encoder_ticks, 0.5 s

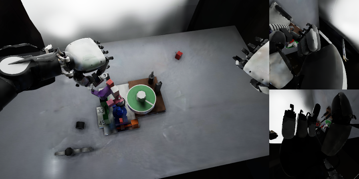R joints -55 -17 47 -12 40 -67, 421 -340 219, 19 19 -96, -82 -51 -26, 35, tips 43 104 69, 46 44 74, 27 74 4, 40 74 -9, 51 73 -27. L joints 17 -73 91 100 -33 -18, 525 101 139, -37 -34 -86, 54 -84 9, 12, tips 36 -92 67, 35 -52 68, 12 -75 5, 24 -77 -10, 38 -77 -26. Camera 224 18 640, 42 -7 -90, -16 -99 0
1424,1849,2585,1908,2499,1291,35,43,104,69,46,44,74,27,74,4,40,74,-9,51,73,-27,2239,1220,3084,3191,1674,1841,12,36,-92,67,35,-52,68,12,-75,5,24,-77,-10,38,-77,-26

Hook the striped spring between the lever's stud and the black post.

1424,1849,2585,1908,2499,1291,40,43,103,69,46,45,74,27,74,4,40,74,-9,51,73,-27,2248,1217,3081,3176,1682,1856,0,36,-92,67,35,-52,68,12,-75,5,24,-77,-10,38,-77,-26
